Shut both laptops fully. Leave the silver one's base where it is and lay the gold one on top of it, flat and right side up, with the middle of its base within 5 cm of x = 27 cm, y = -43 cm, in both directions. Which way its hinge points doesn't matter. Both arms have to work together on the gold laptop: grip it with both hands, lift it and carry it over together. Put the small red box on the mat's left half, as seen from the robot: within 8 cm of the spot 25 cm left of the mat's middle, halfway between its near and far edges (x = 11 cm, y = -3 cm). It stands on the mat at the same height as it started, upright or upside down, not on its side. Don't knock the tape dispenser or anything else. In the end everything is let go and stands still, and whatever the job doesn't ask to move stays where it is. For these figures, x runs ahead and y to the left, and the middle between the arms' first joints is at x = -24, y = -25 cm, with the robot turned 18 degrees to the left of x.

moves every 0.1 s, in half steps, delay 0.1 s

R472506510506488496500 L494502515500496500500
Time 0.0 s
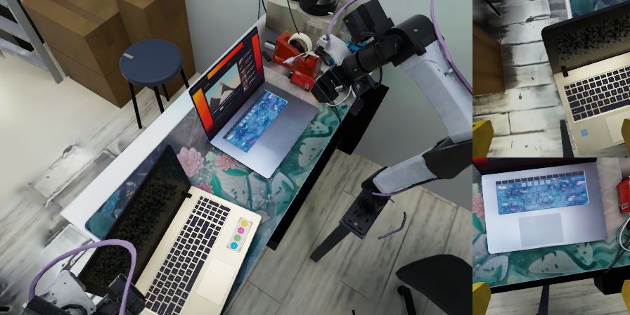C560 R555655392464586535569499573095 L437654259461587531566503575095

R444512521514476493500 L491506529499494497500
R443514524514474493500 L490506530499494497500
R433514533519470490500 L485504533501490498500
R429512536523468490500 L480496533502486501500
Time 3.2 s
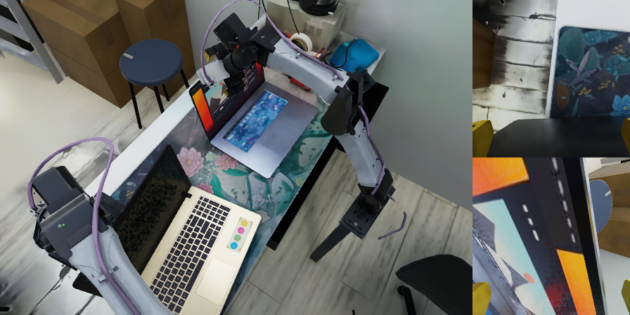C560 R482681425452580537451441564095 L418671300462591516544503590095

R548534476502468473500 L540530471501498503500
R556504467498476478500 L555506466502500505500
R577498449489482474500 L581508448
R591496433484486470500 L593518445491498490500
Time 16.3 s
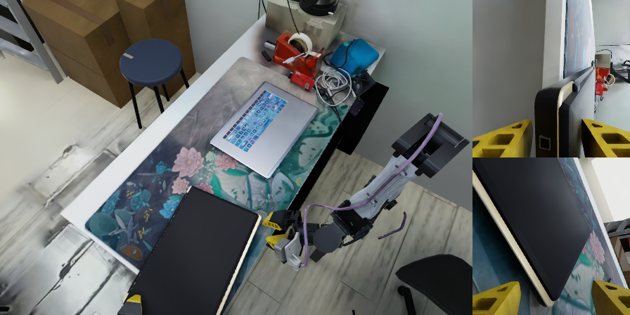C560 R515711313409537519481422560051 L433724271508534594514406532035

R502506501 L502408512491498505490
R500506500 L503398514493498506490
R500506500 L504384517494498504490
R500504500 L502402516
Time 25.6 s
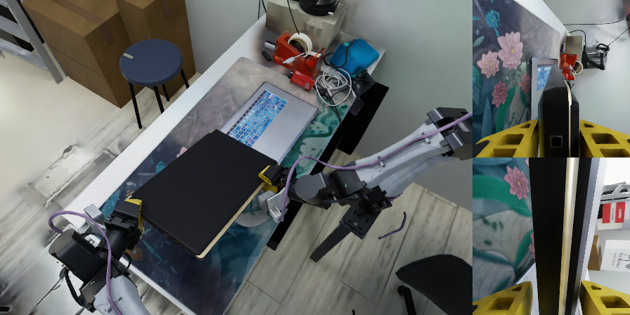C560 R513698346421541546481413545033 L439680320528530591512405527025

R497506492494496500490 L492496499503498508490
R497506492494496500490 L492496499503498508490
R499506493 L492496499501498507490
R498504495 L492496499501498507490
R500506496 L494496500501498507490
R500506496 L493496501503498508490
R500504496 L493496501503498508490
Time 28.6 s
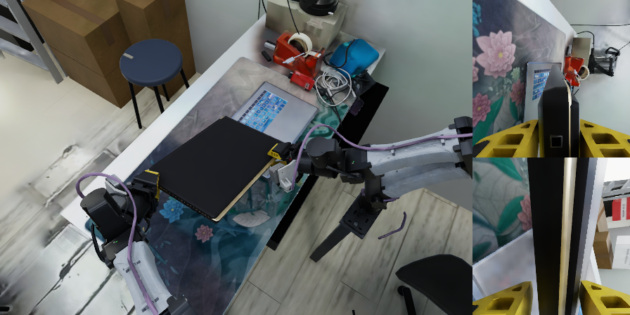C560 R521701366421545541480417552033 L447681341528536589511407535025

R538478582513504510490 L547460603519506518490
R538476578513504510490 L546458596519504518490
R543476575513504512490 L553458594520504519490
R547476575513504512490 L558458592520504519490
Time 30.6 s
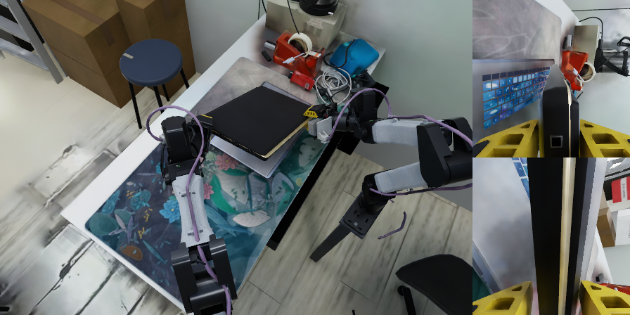C560 R553707405420544542485419556033 L479683383530542586516409538025

R510462540516500509490 L526468543521500517490
R510462540516500509490 L525466540521500517490
R506460535516500509490 L522466537521500517490
R501458530516500509490 L518464531521500517490
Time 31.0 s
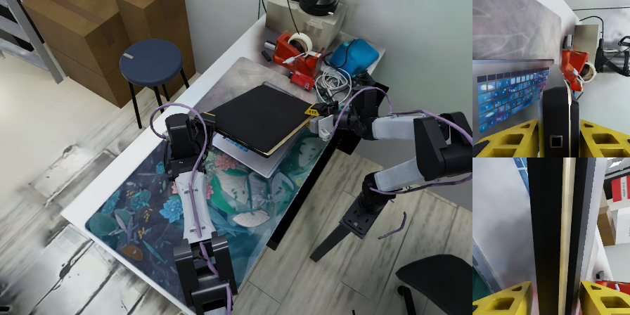C560 R554708407420543542485419557033 L480684385530542586516409539025

R500456526516500509490 L515462527521500517490
R500456526516500509490 L515462527521500517490
R498456525516500509490 L516462526521500517490
R498456525516500509490 L516464526521500517490
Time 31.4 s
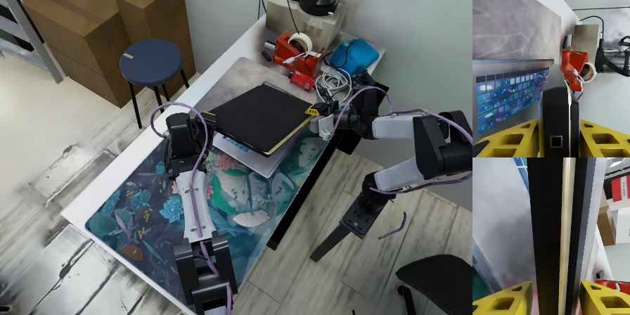C560 R554707407420543542486419556033 L480683386530542586517409538025

R499458523514500508490 L510466523521500517490
R498464521512500507490 L506472522520500514490
R496472516511500504490 L503482519518500514490
R496480509507500503490 L502490516514500512490
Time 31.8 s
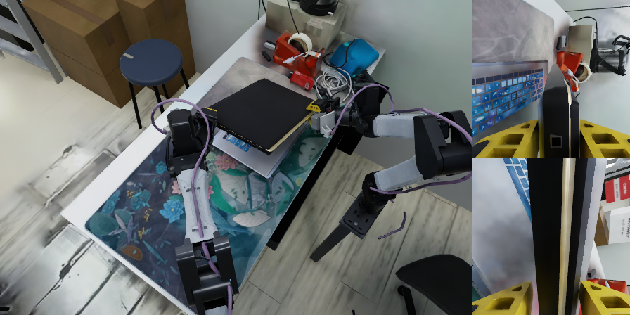C560 R555704409419540543487417554033 L481680387529539587518408535025

R496486505 L501496513513500512490
R496488505 L502498512511498511490
R496488505 L502496512511498511490
R499490504 L502498512511500511490
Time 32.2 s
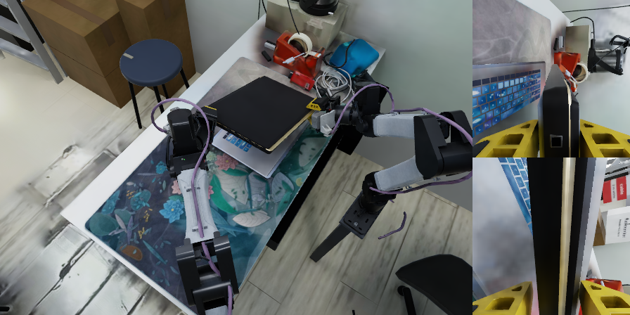C560 R555703410419539544488416552033 L481679387529538588519408534025

R499490504 L502498512509500510490
R499492502 L501500509509500510490
R499494502 L501500509510500508490
R499494502 L501500509510500508490
R499494502 L501500509508500507490
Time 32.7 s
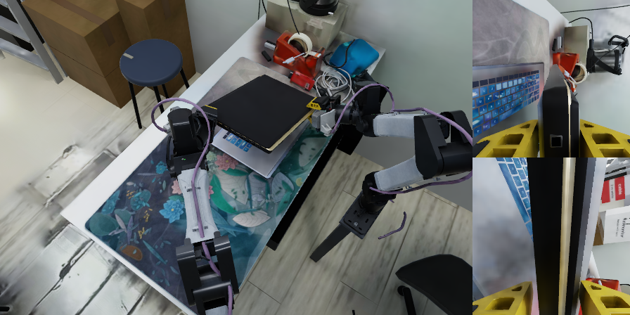C560 R555703411419539545488415551033 L481678388528537588519407532025

R500496500 L499502508508500507490
L500502506508500507490
L500502506508500507490
L500500506506500507490
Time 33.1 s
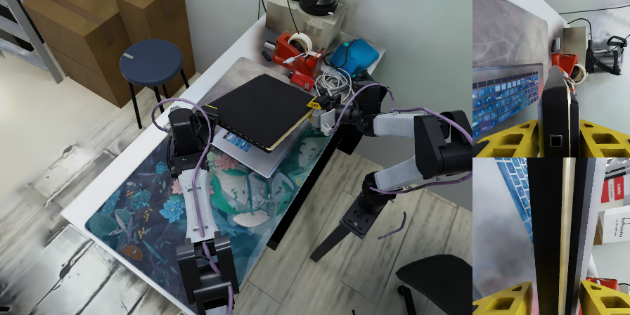C560 R555703411419538545488415551033 L481679388528536589520407532025

L500498504506502507490
L500498504506502507490
L500498504504502506490
L499498504504502506490
L499496504504502506490
L500496504504502506490
L499496504504502506490
L499496504504502506490
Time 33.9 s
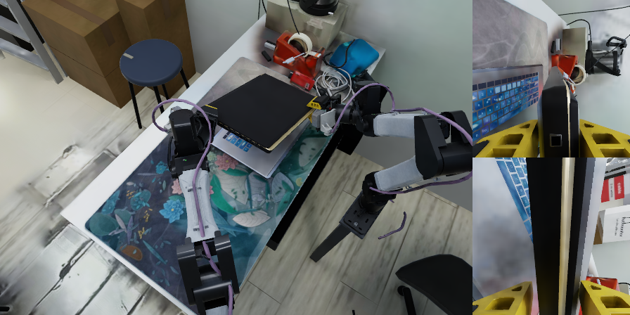C560 R555703411420539545488415551033 L481679388527536589520407531025

L499496504504502506490
L499494502504502506490
L499494502504502506490
L499494502504502506490
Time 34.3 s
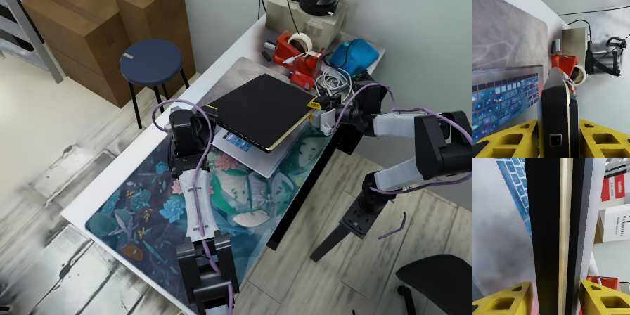C560 R555703411420539545488415552033 L481679389527536589520407531025

L500494500504502506490
R505514509499498502507 L507504509502502505490
R512530518497496501500 L512514518500500504490
R511548515 L511530515
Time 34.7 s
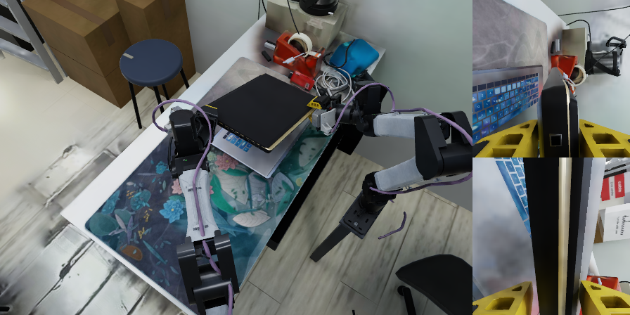C560 R555703411420539546489416553033 L482680389527535589520407531025

R503552510500494500500 L507538509
R497538503506492500500 L497530501
R493530495510490502500 L491526494
R493532491508490501500 L492528493
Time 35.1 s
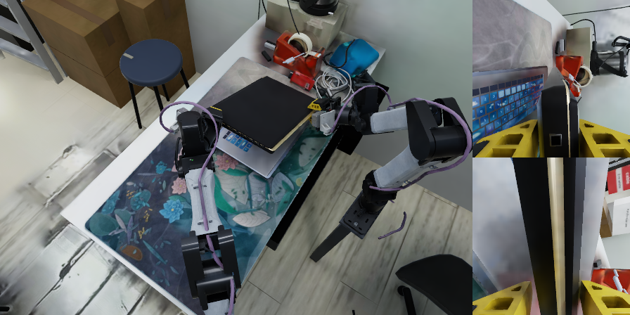C560 R557710415421541546490417556034 L484685392526535590522407530025

R494536487506492502500 L492532493
R496538483504492501500 L493536491
R495534481504492501500 L493530491496504500490
R496532479504492501500 L494530489494504500490
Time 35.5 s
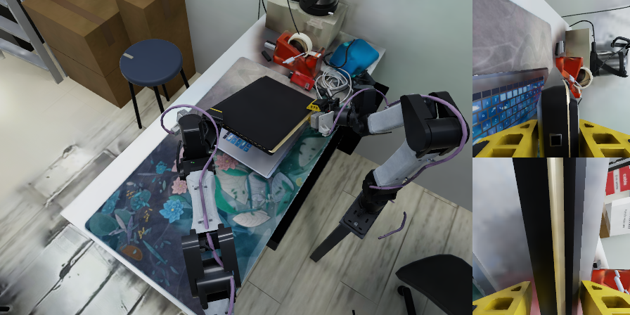C560 R557713415421540546490417555034 L484688392525534590522407529025

R497532481504492501500 L494530489
R497534481504492500500 L492532488
R497530480504492500500 L492530488
R496526477503492499500 L493526486494504498490
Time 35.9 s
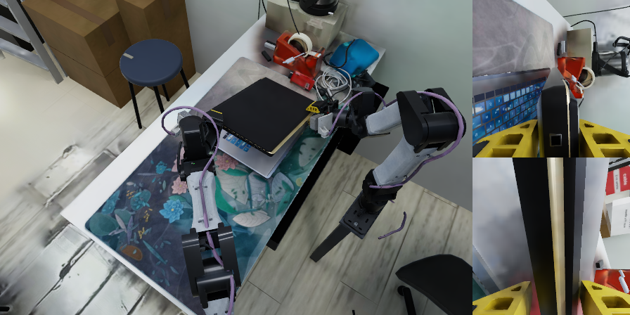C560 R557715416421540546490417555034 L484689392525534590523407529025

R496520477503492499500 L493522486494504498490
R497520480504492500500 L493520486494504498490
R496520477503492499500 L493522486494502498490
R496520477503492499500 L493522486494502498490
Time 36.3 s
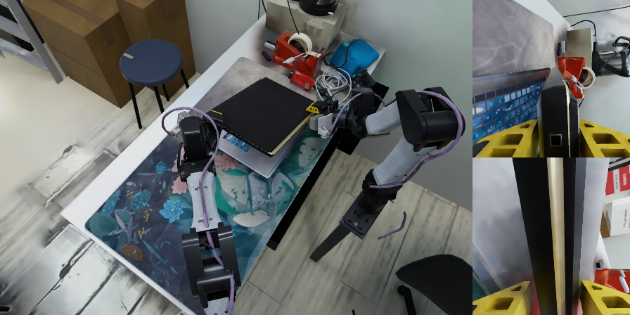C560 R557715416421539547491416554034 L484690392525534591523407528025

R496518479503492499500 L493518486494502500490
R496512483503492499500 L493510491494502500490
R495510485503492499500 L493506491494502500490
R495508485501492498500 L493506491494500500490
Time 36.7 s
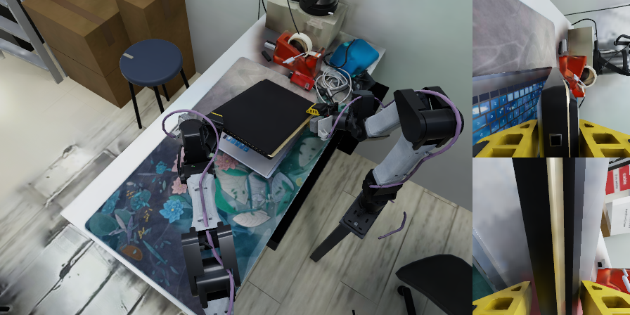C560 R557716415421539547491416554034 L484691392526534590523407528025

R495508485501492498500 L492506493494500500490
R494506487501492498500 L492506493494500500490
R496506488500492500500 L494506493494500498490
R496506490498494499500 L496506494494500498490
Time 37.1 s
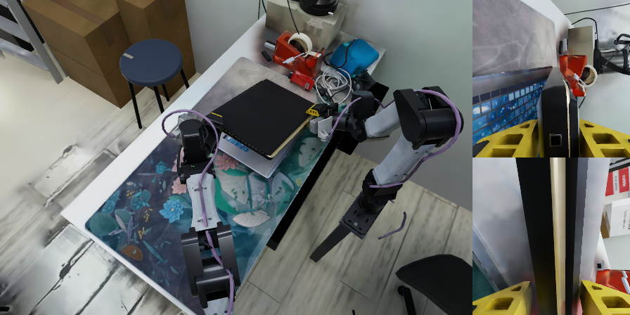C560 R557716414421539547490416553034 L484691392526534590523407528025

R497506490 L498506495494500498490
R497506490 L500504496
R497506492 L500504496
R497504492 L500502496
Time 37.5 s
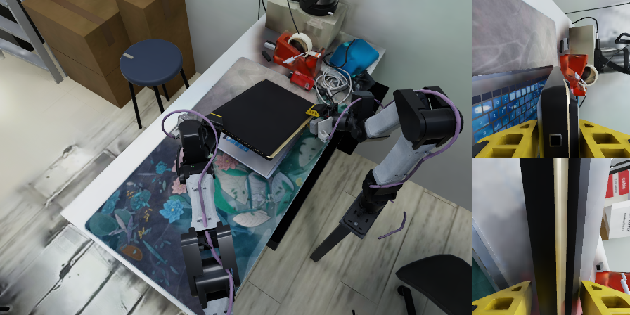C560 R557716414420539546489415552034 L484692391527534590523407529025

R497504492 L500502496
R499504493 L500502496
R499504493 L499502497
R499504493
R499504493
R498504495
R498504495
R498504495
R498504495
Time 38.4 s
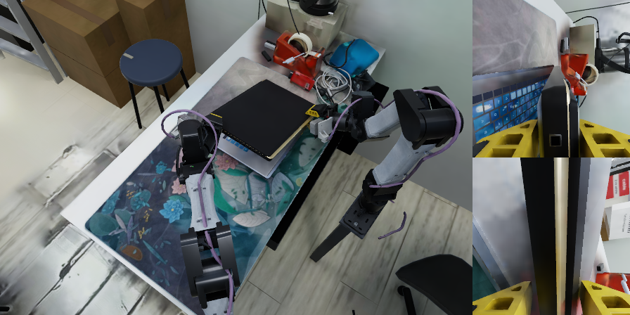C560 R557716414420539546488415552034 L484692391527535590524407529025

R498504495
R498502495
R500502496
R500502496
R500502496
R499502497
